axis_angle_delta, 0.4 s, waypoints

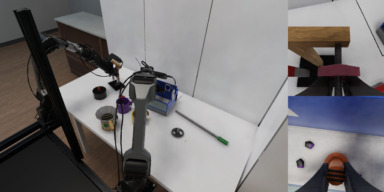R 457 -42 87, 39 10 -92, 25 -97 0, 22. L 440 242 124, 62 -17 -77, -25 -97 0, 13. Camera -252 -534 764, 61 48 -63, 62 -78 0

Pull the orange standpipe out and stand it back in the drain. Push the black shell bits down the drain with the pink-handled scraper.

right position: -0.2 -0.2 5.8; rotation: 0.07 -0.05 1.00 0.5; gripper: 0.0
left position: -1.0 0.4 1.0; rotation: -0.10 -0.96 -0.25 0.1; gripper: 0.0
